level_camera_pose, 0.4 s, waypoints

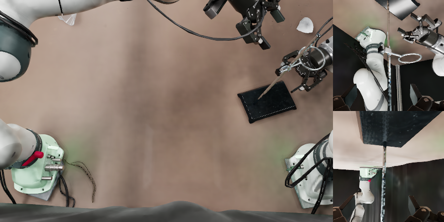R 419 869 403, -84 24 -49, 51 2 -86, 88. L 274 583 404, 68 60 -41, 52 -1 85, 88. Camera 1023, -1 95 32, 100 1 0
R605717351416524451551502414088 L569646351568560459552499585088

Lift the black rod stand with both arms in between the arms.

R604717351415524454548501412088 L570644351569558458552500586088
